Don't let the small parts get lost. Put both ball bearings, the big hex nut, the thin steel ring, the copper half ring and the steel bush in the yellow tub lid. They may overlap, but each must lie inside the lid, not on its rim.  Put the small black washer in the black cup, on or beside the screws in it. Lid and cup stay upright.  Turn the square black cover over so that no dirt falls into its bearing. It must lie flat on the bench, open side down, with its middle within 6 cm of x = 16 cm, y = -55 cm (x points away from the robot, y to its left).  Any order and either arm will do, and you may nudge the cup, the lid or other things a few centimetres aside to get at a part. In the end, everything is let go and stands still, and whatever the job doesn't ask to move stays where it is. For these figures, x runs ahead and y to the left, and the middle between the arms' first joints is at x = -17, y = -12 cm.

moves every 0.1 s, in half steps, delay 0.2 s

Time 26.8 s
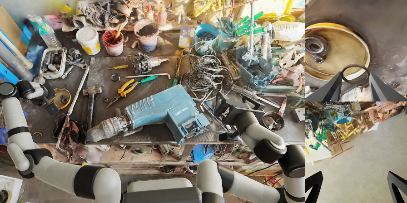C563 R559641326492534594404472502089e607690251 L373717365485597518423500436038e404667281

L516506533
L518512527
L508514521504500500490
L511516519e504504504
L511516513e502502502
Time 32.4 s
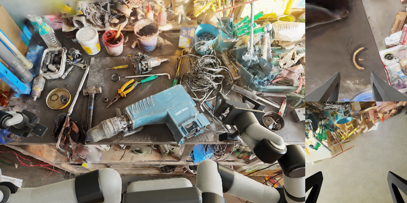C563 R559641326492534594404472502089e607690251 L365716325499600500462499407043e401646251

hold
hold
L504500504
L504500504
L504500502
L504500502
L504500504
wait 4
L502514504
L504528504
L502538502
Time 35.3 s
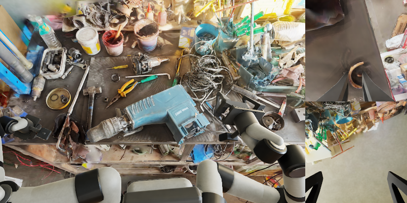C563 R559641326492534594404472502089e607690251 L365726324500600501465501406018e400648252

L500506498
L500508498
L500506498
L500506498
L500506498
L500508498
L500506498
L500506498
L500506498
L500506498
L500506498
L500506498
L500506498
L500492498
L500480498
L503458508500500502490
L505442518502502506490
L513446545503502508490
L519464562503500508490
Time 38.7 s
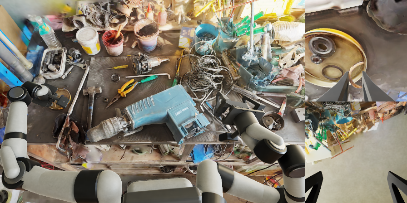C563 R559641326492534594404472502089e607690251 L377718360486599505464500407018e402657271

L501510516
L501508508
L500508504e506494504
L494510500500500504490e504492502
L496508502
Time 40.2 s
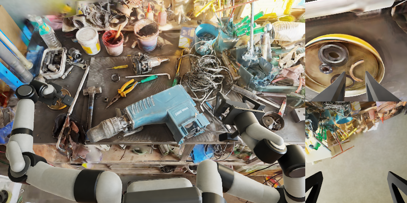C563 R559641326492534594404472502089e607690251 L378723364484599506465500406027e403659275

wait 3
L500486500
L500472500
L518458501500500498500
L538448503500498494500
L556460504500496494505
L566478503498496494505
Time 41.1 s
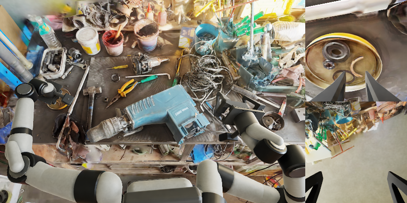C563 R559641326492534594404472502089e607690251 L380719364484599505465499406027e403658274

L568492501496498494500
L568494503496498494506
L570492505498498494505
L576492506498498494500e512480505
L552496504e512482507
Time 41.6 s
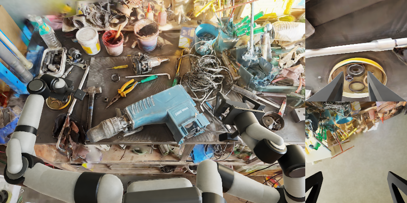C563 R559641326492534594404472502089e607690251 L396715365489599504468500405034e404655273

L553490510500500496505
L565488513502496494505
L585494510501500492500
L560500506498502494500
L552498506498500494506
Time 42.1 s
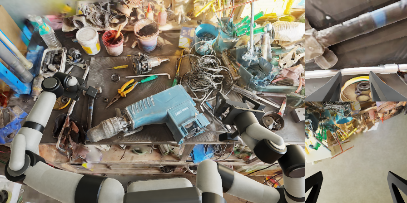C563 R559641326492534594404472502089e607690251 L411715366492600502471500404038e406652274

L560496504498496494506
L574496504498498494500e517486515
L560496502e517484513
L544492507500500496500
L535490511
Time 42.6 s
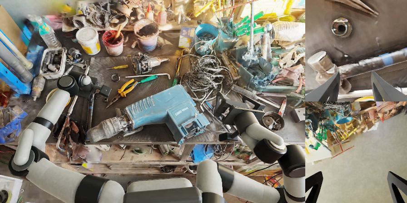C563 R559641326492534594404472502089e607690251 L425716366496600499472498404043e408651277

L538496507500500494500
L536498505
L528498504
L524498504
L522500502e512486505
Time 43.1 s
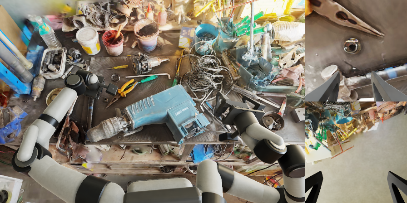C563 R559641326492534594404472502089e607690251 L432715368498600500473499404043e410651280

L518504501500500496500e512486505
L516500507
L513498509
L512498507
L508498505
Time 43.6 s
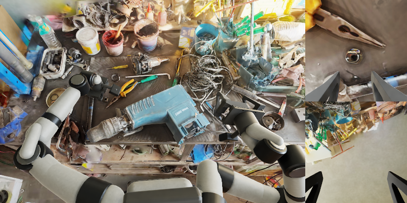C563 R559641326492534594404472502089e607690251 L436717367499600499473499404043e412649281

L504498504
L504498504
L506498502
L506498502
L504498504
L504498504
L504498502
L506498502
L504498502
L504498502
L504498502
L508510501
L510522499
L510532495
L508532497
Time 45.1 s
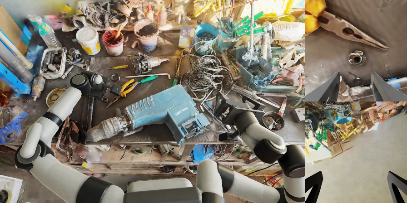C563 R559641326492534594404472502089e607690251 L437717368499600500473500404043e412650281

L506524498
L504518502
L502516502
L502514500
L502512500
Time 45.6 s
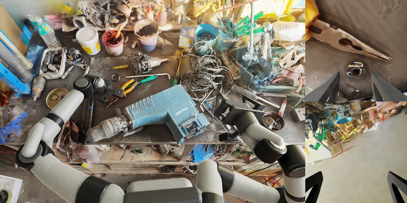C563 R559641326492534594404472502089e607690251 L438723367500600500473500404043e412651282

L502510502
L502512502
L502514502
L502516502
L502520500
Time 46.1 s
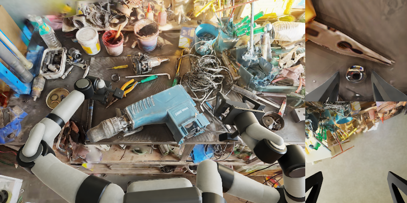C563 R559641326492534594404472502089e607690251 L438724367500600500473500404044e412652282

L502520500500500500460
L502520500500500500460e506500504
L502516498500498498469
L500514498500498498475
L502516498500500498476
L500516498500500498476
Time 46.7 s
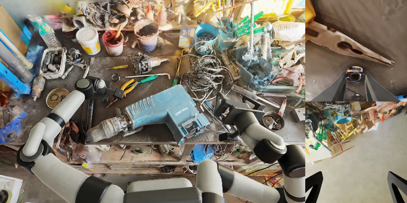C563 R559641326492534594404472502089e607690251 L438724367499600500473500404026e412651282

L502516498
L500516498
L502516498
L502516498
L500516498
L500516498
L502516498
L502516498
L502516498
L502516498
L500516498
L500516498
L500516498
L500502498
L500488498
L496460500500502500490
L490436499500506502490
L464434505504510506490
L441446512506512506490
L439470506502508506490
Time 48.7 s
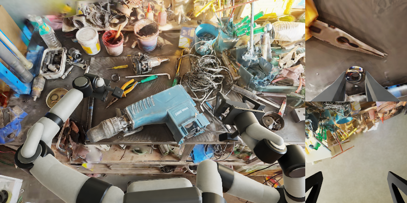C563 R559641326492534594404472502089e607690251 L438718367499600500469500405026e412649281

L435486505502506506490
L431496507503512508490
L417498508503512508490
L444500504502504504490
L449500506502506504490
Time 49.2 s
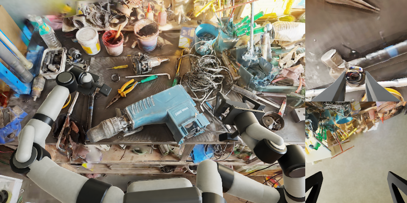C563 R559641326492534594404472502089e607690251 L423712369493600504459501409026e411647278

L439498511504512506490e504500506
L423500514506512506490e503504508
L425498512506512506490
L435496515506514506490
L443502512504510504490
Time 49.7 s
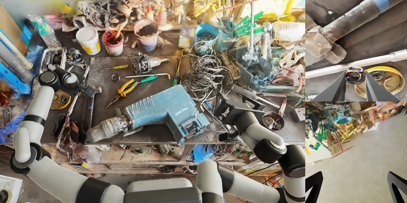C563 R559641326492534594404472502089e607690251 L406712371488599507453501412026e411648279

L441506510502512504490
L437504513504514506490
L455504511502508504490
L459510507502510502490
L453510511502514504490
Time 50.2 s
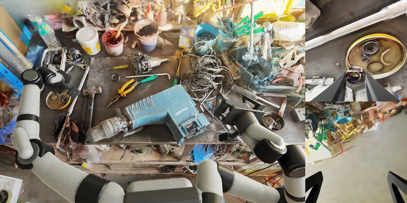C563 R559641326492534594404472502089e607690251 L389711373483598512444500417026e411652283

L463510507502506502490
L474524504500506500490
L479526510502510502490
L480524503
L492528499500506500490
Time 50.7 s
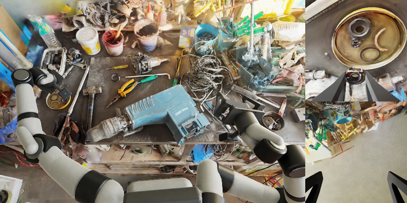C563 R559641326492534594404472502089e607690251 L379712376480597515438500422026e413656289

L500526504502506498490
L498528502500504500490
L500518500
L504512502
L506512504
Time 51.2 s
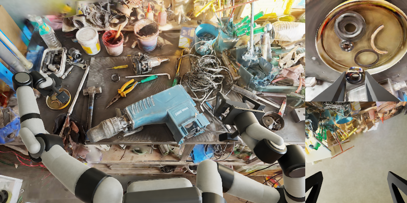C563 R559641326492534594404472502089e607690251 L376719375479597516436499423026e413660291

L506516502
L506514502
L502512500
L500514500
L500512498500500500514
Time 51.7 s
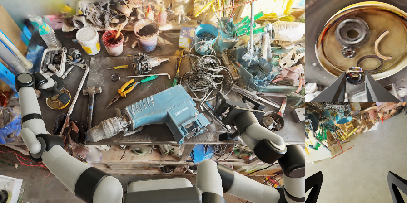C563 R559641326492534594404472502089e607690251 L377721376480597516435499424026e413661291

L496506498500500500510
L496500498500500500509
hold
hold
hold
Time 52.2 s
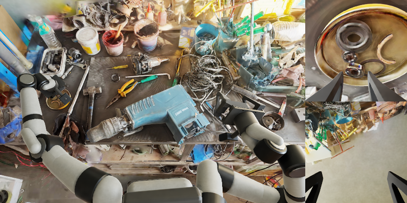C563 R559641326492534594404472502089e607690251 L377723376480597516435499424034e413662291

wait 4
L500488500
L498474500
L510460503500498498500
L525446512500496498500
L551456520500494498505
L564474525498490498505
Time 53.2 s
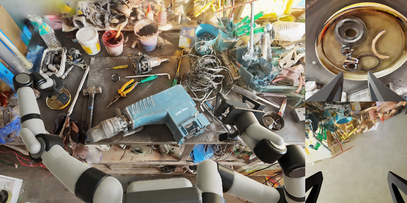C563 R559641326492534594404472502089e607690251 L378718375481597516436500423034e413660291

L557482520498494500500
L553490518498492500507
L565492521498492498507
L569494521498492498500
L569494521498490498506
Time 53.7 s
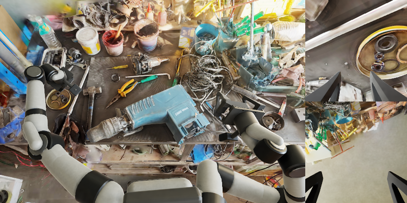C563 R559641326492534594404472502089e607690251 L392714381483598513441501419042e415655291

L576494524498492498506
L574494524496492498500
L575496522496492498507
L577498522496492498507
L577498522498494498500
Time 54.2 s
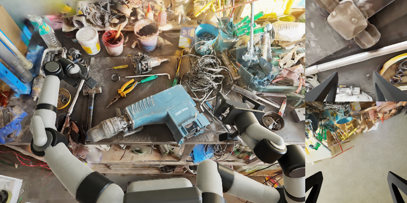C563 R559641326492534594404472502089e607690251 L408713386485598510449501414050e418655293

L577496522498492498506
L579496520496492496506
L577498520496494496500
L579498522496492496505
L571498519496492498505e546490526
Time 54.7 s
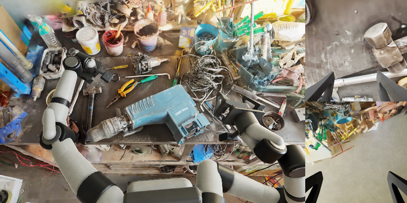C563 R559641326492534594404472502089e607690251 L425714392487599508456501410059e424655298

L565496517498494498500e546486524
L545492513
L539492513500496498500
L531498510498494498500
L531500508
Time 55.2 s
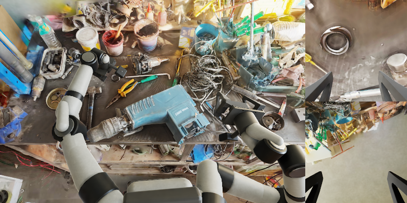C563 R559641326492534594404472502089e607690251 L439713395488599505460500408063e432654303

L530498506500498500500
L520498503498496500500e527488508
L512498503e526486506
L518494505
L523494508
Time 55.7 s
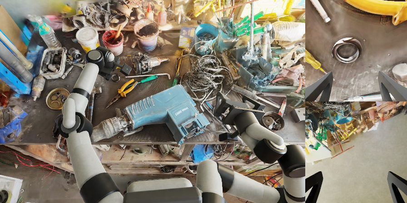C563 R559641326492534594404472502089e607690251 L444714397489599503464499407063e437654305

L523494508502500498500
L520496505
L512496505e518492503
L508496505e516492503
L506494502
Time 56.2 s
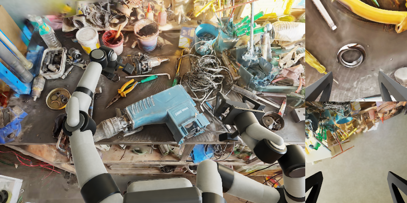C563 R559641326492534594404472502089e607690251 L447714398490599503464499407063e440653306

L508496503
L508496503
L508496503
L504496500
L504496500
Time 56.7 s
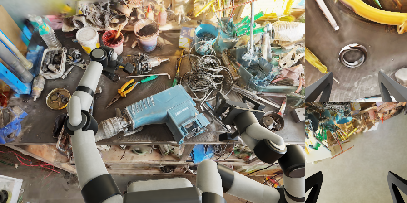C563 R559641326492534594404472502089e607690251 L447714398490599503465499406063e441652306

L504496502
L506496502
L504496502
L504498500
L504498500
L504496502
L504496502
L504496502
L506510504500500500505
L508524505500500500505
L510532507
L508536503
L504526502
L504518502
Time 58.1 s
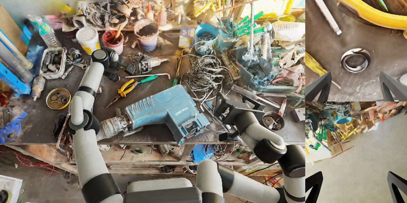C563 R559641326492534594404472502089e607690251 L448717399491600503465500406067e442654307

L504518502
L504512502e514498503
L502512500e514496503
L504508500
L510502503
